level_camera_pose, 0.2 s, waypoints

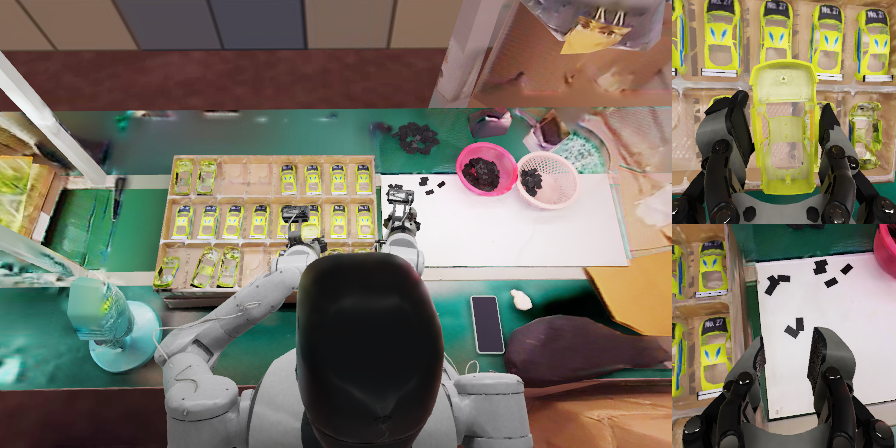R 201 1103 498, 14 58 80, 99 -7 -13, 40. L -61 1089 408, 8 79 61, 99 -12 3, 57. Camera 1281, 1 92 39, 100 -1 0
R550776374514558580599493487040 L485772352508579561599488503057

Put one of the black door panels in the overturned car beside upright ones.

R554784379524574563593499464039 L482780346501581558600498501016
